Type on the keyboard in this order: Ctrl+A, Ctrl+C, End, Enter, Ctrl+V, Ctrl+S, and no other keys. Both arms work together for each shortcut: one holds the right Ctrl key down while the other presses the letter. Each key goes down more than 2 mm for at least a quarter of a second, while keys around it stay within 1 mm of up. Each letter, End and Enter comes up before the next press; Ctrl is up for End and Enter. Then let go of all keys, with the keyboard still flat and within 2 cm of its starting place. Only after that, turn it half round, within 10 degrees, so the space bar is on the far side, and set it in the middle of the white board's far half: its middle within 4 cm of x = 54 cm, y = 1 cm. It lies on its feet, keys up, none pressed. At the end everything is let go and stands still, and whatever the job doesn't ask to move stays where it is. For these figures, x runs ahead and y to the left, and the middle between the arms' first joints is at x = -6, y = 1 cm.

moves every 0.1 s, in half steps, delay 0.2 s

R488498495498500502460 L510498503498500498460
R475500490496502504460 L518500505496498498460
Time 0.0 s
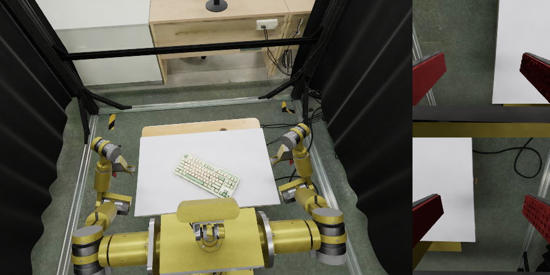C559 R595800385500600500600500510085e610772343 L381799370500600501600500506084e373771326

R447498480493504510460 L541498511495496492460
R424496471489504513460e462502505 L561496516491496487460
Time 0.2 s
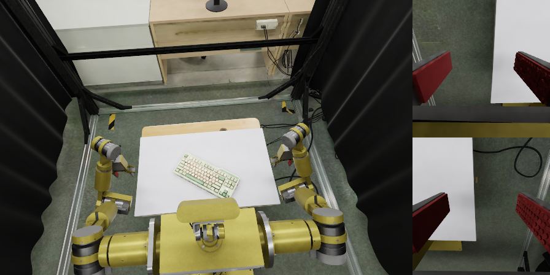C559 R593800384499600499600501508055e608772343 L383799371501600499600499507054e375770327

R392494462485506519465e444500504 L589492524487494483465e534476532
R373492453483508521479 L608490530486492477479e538470535
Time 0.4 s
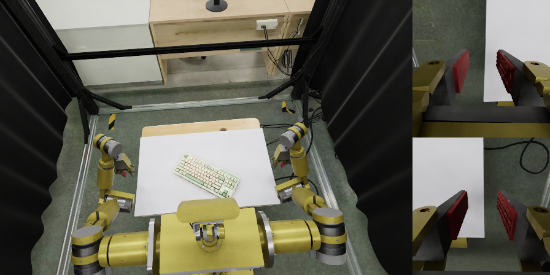C559 R585799381494600495600506506022e603772344 L390799372506600496600494508021e378769330

R357492448480508523500 L616492530484494477500
R349492445480508527500 L624492531484492475500
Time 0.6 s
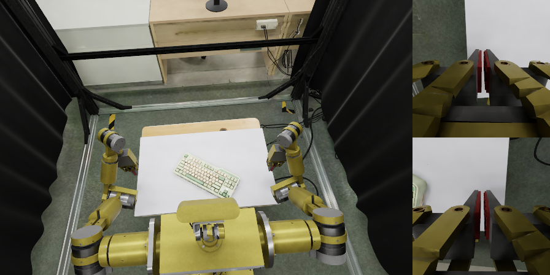C559 R572798376487598489599513501000e594772344 L402797375515598490598486511000e383766334

R347494445480510527500e437510478 L626494533484492475500
R348496443478510525500e454512475 L626498533482494475500e528464526
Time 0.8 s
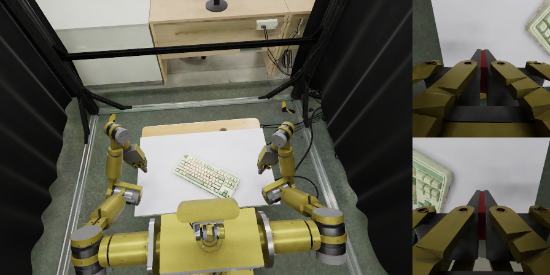C559 R556797370477596482597523496000e584772342 L416796378526595484596477515000e390762337

R362502444478508523500 L620504530482492475500e516466523
R357504446480508525500 L614508530482492477500
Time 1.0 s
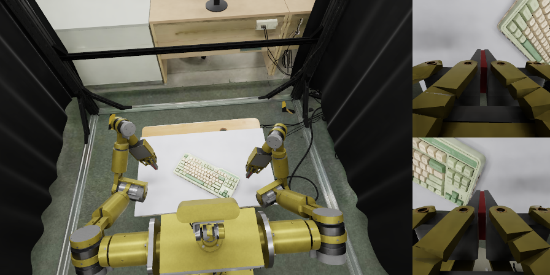C559 R540797365468592476595531489000e577773339 L432795382536591478593467518000e394759340

R375512449485506519500e476522464 L601516525487494485500
R397518457489504511500e500522474 L585522522493496491500
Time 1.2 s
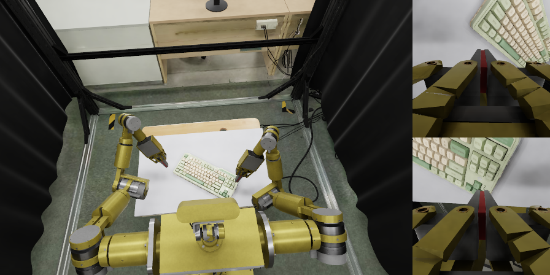C559 R524797359459586471591538483000e572775335 L444796385545585473589460524000e397755342

R428528467496500504500 L561530516496498496500e503484510
R446532474 L541536513e491490507
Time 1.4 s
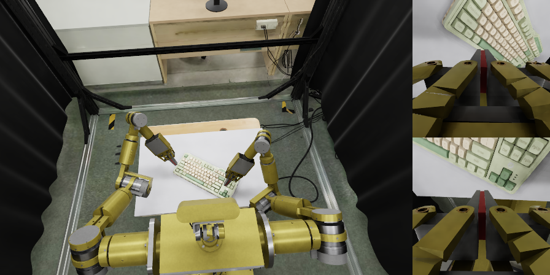C559 R512799355454583468589541480000e570777332 L454798387550582472586457526000e400753344

R467528484e528514498 L514532507
R487524491e547512509 L500524502
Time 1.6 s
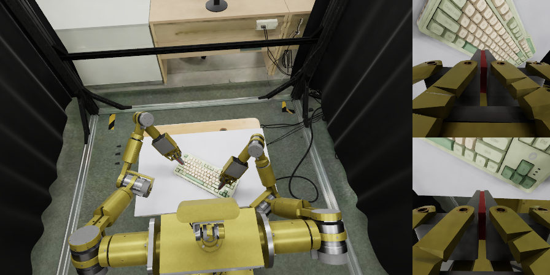C559 R506802352454583468589541480000e571779330 L460801389550582471586456526000e401752344

R502516496 L496516502
R502504498 L494510502e488498503
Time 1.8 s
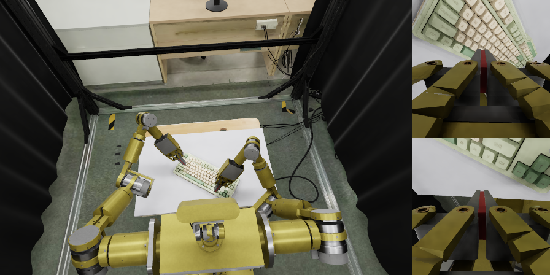C559 R504805352454583468589541480000e574780331 L461802389550582472586456526000e401751344

L494506502e488496503
L492508501
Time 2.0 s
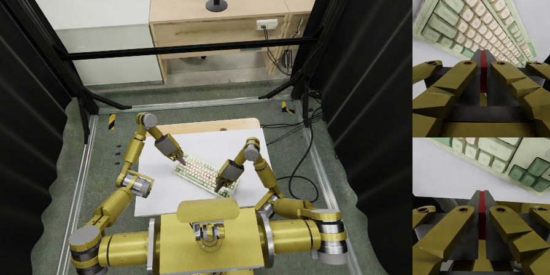C559 R505805352454583468589541480000e575780331 L461803389550582471586456526000e400751345

L494508504
L494506504
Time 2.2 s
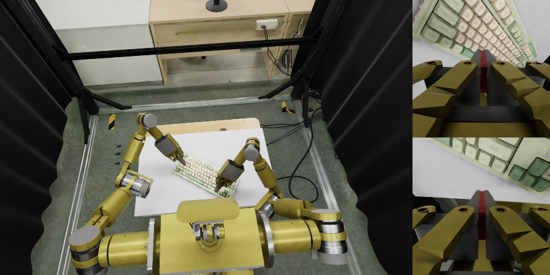C559 R505805352454583468589541480000e575780331 L461803389550582471586456526000e400751345

L498504502
L498502500
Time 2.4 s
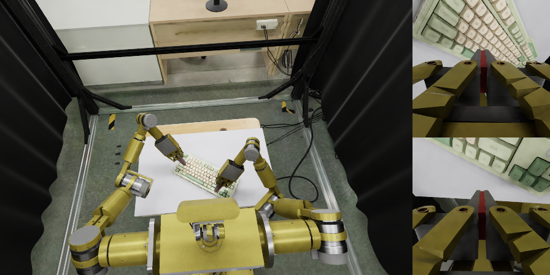C559 R505805351454583468589541480000e575780331 L461803389550582471586457526000e400751345

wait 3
R500510502 L500512502
R500520504 L502524504
R502530506e545504511 L502536502
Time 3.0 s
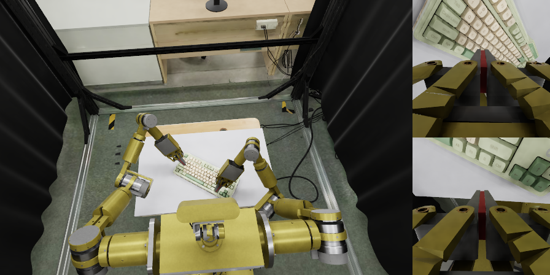C559 R504806351454583468589542480000e575780331 L461804390550582472586457526000e399752345

R501538508e559504516 L502544502e486500501
R507540509 L502544502e484498503
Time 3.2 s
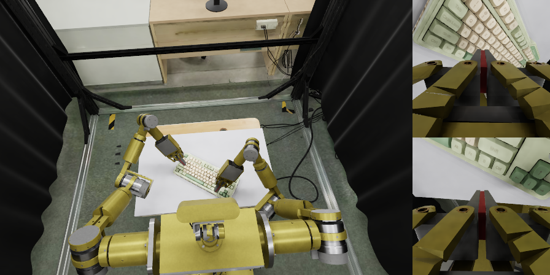C559 R503809352453582468588543480000e579781331 L461808390550582472586457526000e399752344

R504534504 L498540502
R502524500e532502506 L500528500
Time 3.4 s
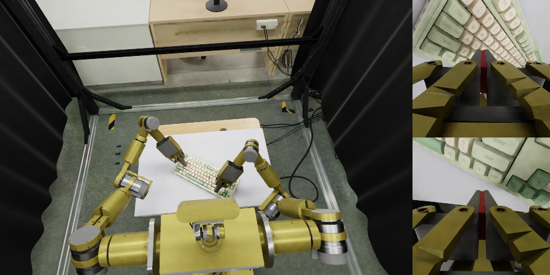C559 R504813353454583468589542480000e583781332 L461813391550582472586457526000e398752344

R500518498e537498513 L500518498
R504512502 L500508500
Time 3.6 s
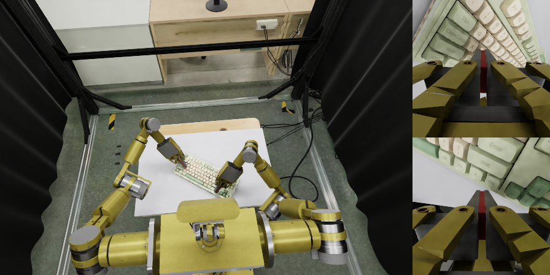C559 R504816353453582468588542480000e586782333 L461816391550582472586457527000e397753344

Le492494503
Le492494503
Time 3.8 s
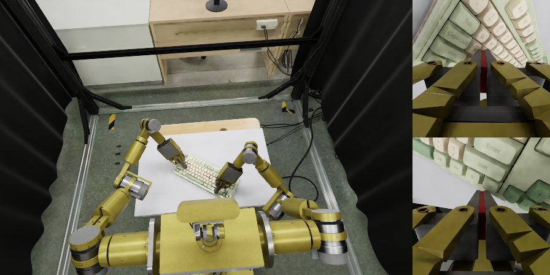C559 R504817353454583468589542480000e588781333 L461817391550582472586457527000e397753344

hold
hold
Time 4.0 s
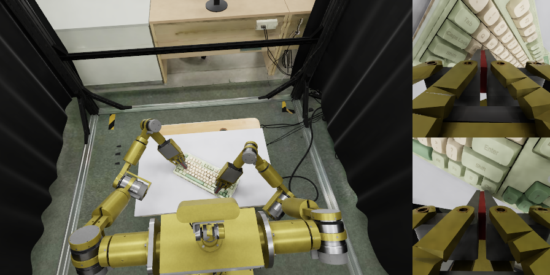C559 R504817353454583468589542480000e588781333 L461818390550582471586457527000e397753344

hold
hold
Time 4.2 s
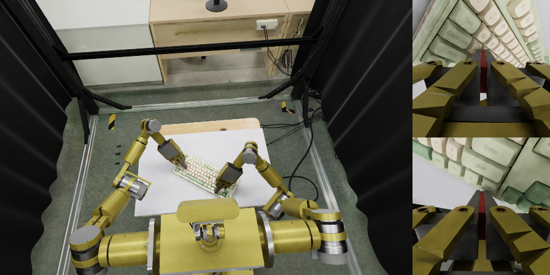C559 R504817353454583468589542480000e589781333 L461818390550582471586457527000e396753344

hold
R502504500
R504508500
R502508500
R500508500e521496510
R500506500e525494512 Le488492505
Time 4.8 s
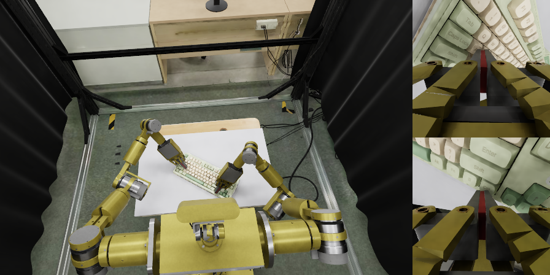C559 R504818353454583468589542480000e590781334 L461818390550582471586457527000e396753344

R504506502 Le486490505
R502504500 L496502500
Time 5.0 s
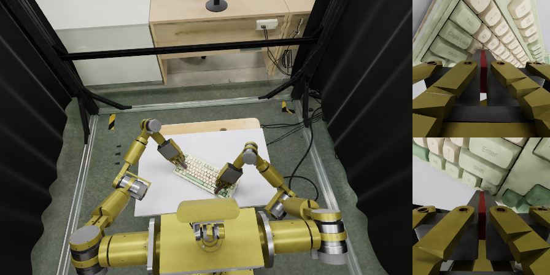C559 R504818353453582467588542480000e591781334 L462818390550582471586457527000e396753344

L502504500
L502506500
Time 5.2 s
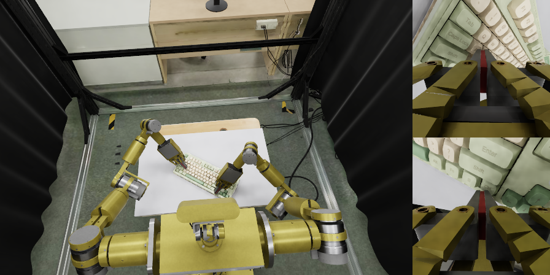C559 R504818353453582467588542480000e592781335 L461818391550582472586457527000e395752345

Re515494509 L500506500
Re517494509 L500506500
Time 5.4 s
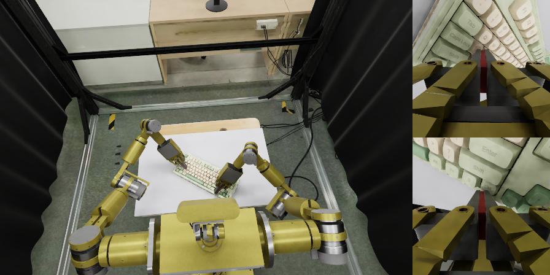C559 R504818353453582467588542480000e593780335 L461818391549582471586457527000e395752345

R504502502 L500504500e486490505
Le485488507
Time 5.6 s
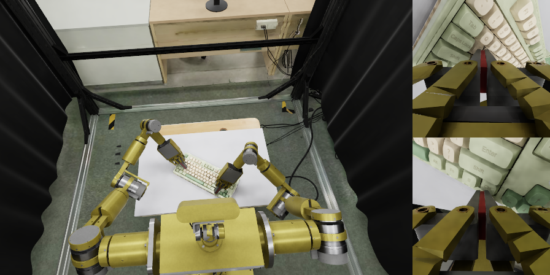C559 R504819353453582468588542480000e594780336 L461818391549582471586457527000e395752345

hold
L500484498
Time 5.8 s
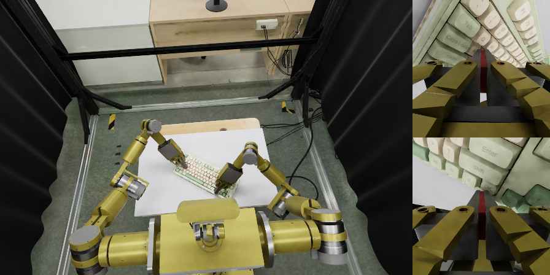C559 R504818353453582467588542480000e594780336 L462819391550582472586456526000e394751345

L500466498
L517472481
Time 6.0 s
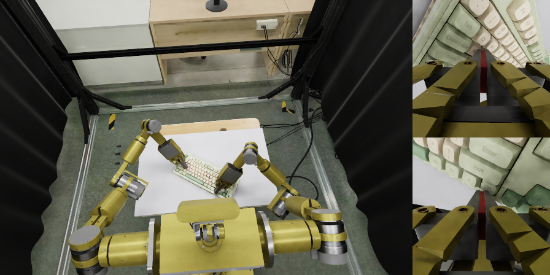C559 R504818353453582467588542480000e594780336 L462818391550582472586457527000e394751345

L535482460
L538502450
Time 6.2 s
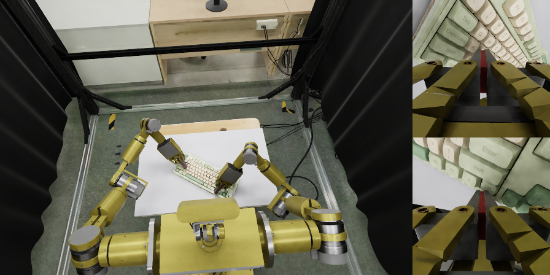C559 R504818353453582467588542480000e594780336 L463813390550582473586457527000e393752344

Re512496507 L540516451
Re514496507 L522522467
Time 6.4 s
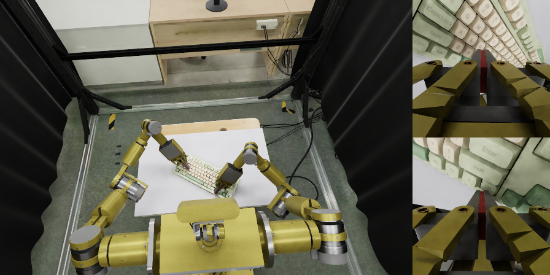C559 R504818353453582467588542480000e594780336 L467813385550582473586457527000e393756342

L507518488e486498501
L502510494e484492505
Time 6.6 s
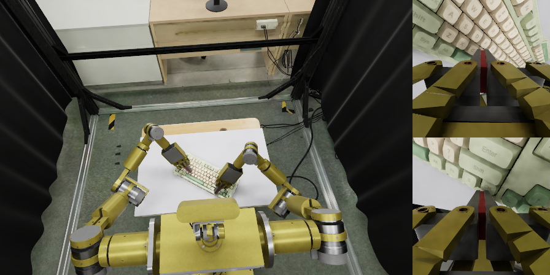C559 R504818353453582467588542480000e595779337 L469815381550582472586457527000e393759341

L498504494
L500502494
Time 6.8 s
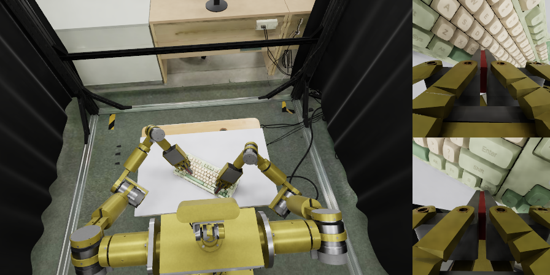C559 R504818353453582467588542480000e595779337 L469817381550582472586457527000e393760340

L500502494
L502500494
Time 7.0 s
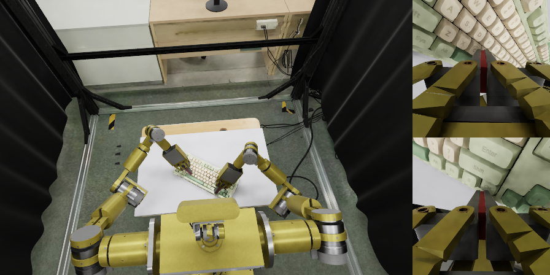C559 R504818353453582467588542480000e595779337 L469817381550582472586457527000e392759340

L502500494
hold
hold
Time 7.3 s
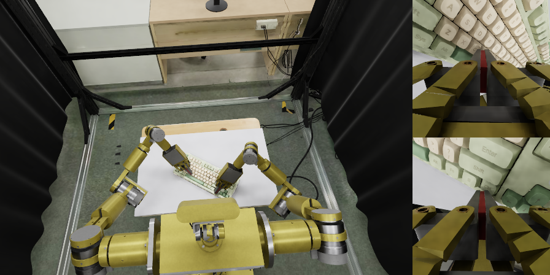C559 R504818353453582467588542480000e595779337 L469817381549582472586457527000e392759340

hold
hold
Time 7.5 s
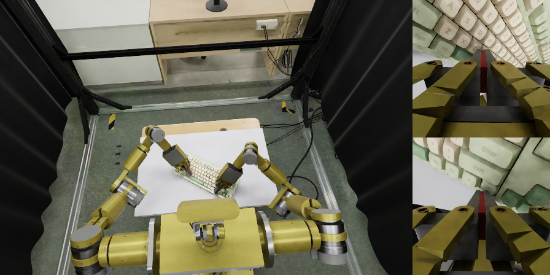C559 R504818353453582467588542480000e595779337 L469817380549582471586457527000e392759340

L500506500
L500510502
L500508500
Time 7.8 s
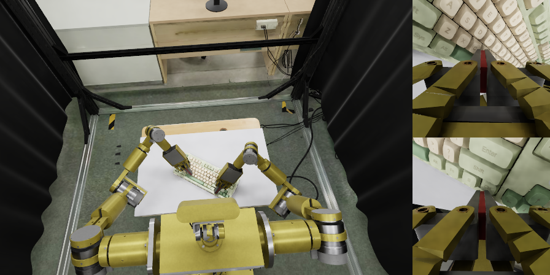C559 R504818353453582467588542480000e595779337 L470817381550582472586457527000e392759340

L500508500
L500506500
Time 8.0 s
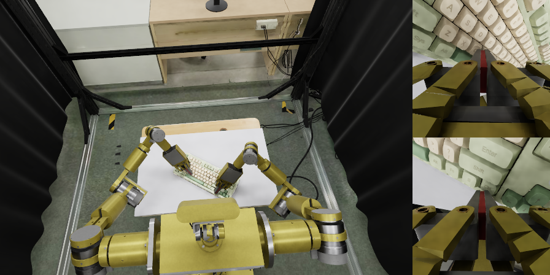C559 R504818353453582467588542480000e595779337 L469818381550582472586457527000e392759340

L500504500
Le494492504
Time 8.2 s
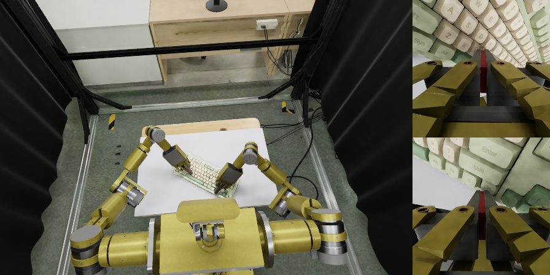C559 R504818353453582467588542480000e595779337 L469818381550582472586457527000e392759340

Le492492503
L498484500
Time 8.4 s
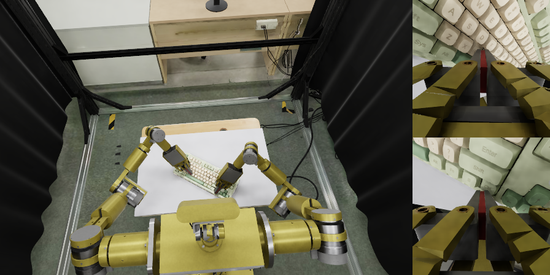C559 R504818353453582467588542480000e595779337 L470819381550582472586457526000e391759341

L500464498
R500484500 L508468497
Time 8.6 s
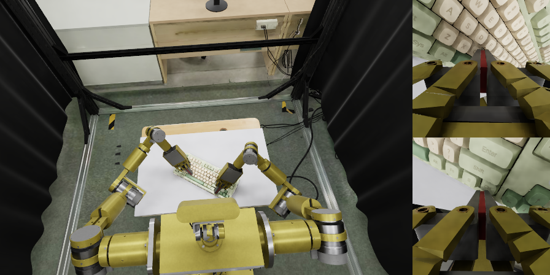C559 R504818353453582467588542480000e595779337 L469818381549582471586457527000e391758341

R500466500 L519478493
R533468516 L521496489
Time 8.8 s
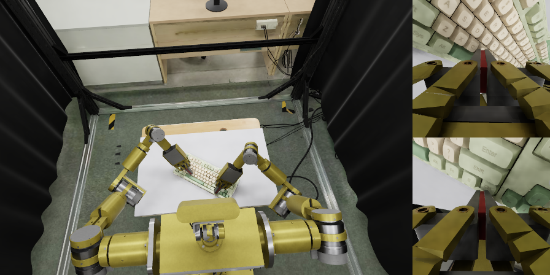C559 R505818353454583468589541480000e595779338 L470814381550582472586457527000e391758341

R568478529 L521508489
R580496534 L511510493
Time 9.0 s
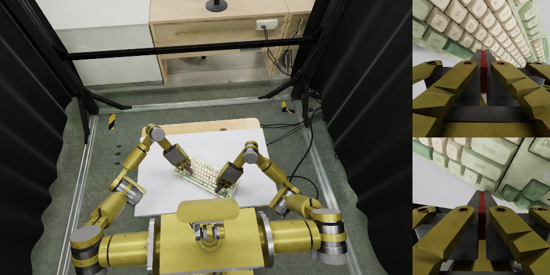C559 R507814354454582467589542480000e597778339 L472813380549582472586457527000e392758341

R580510536 L502510496
R545514519 L500506500e490492505
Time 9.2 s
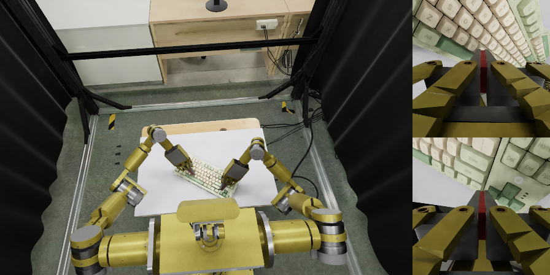C559 R516813358454582467589542480000e602777339 L473814379549582472586457527000e392759341

R510516505 Le487488507
R500510500
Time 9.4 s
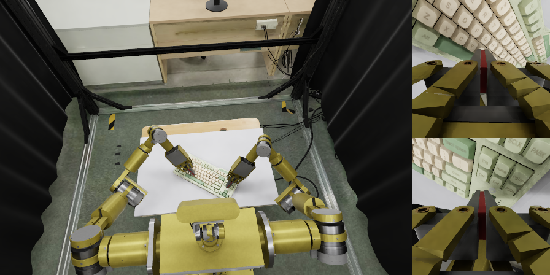C559 R522815361454583468589541480000e606777339 L474815378550582471586457527000e392758341

hold
hold
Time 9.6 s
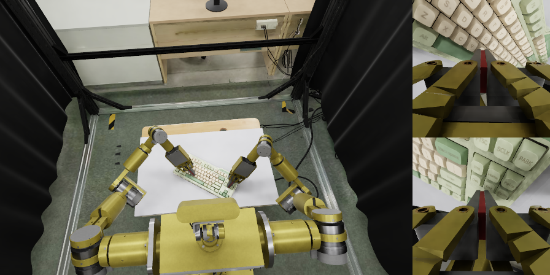C559 R522816360454583468589542480000e606777339 L474815378549582471586457526000e391758341

hold
R498506500
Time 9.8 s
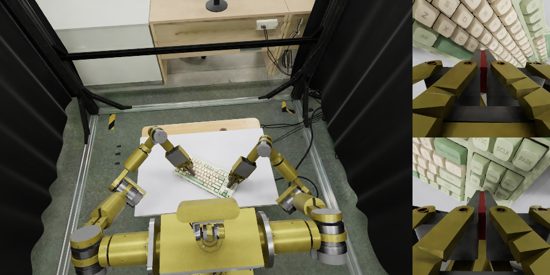C559 R522816360454583468589542480000e606777339 L474815378550582471586457526000e391758341

R494512500
R496512500
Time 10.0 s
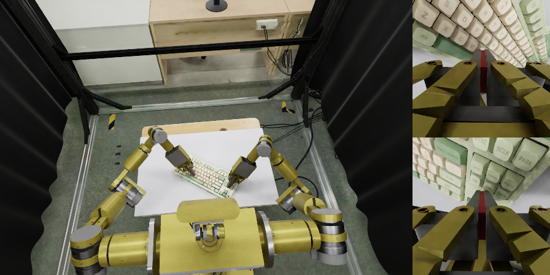C559 R522816360454583468589542480000e606777338 L474815378550582471586457526000e391758341

R500508500
R500506498
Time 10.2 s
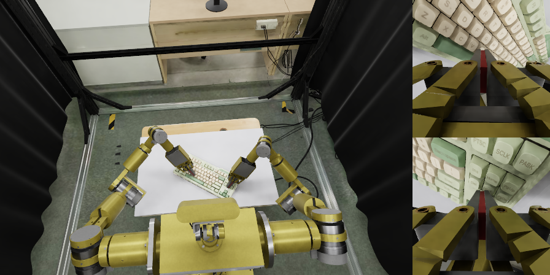C559 R521818360454583468589541480000e606777338 L474815378549582471586457526000e391758341

R500504500
hold
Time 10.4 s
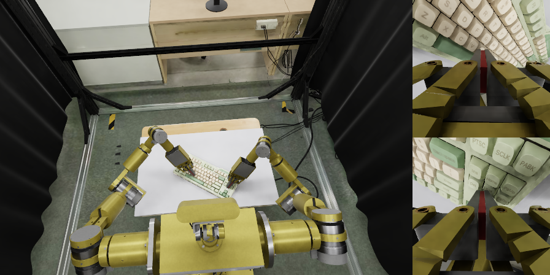C559 R521818360454583468589542480000e606777338 L474815378549582471586457526000e391758341

hold
R500486498
R500468498
R470472506
R439482514
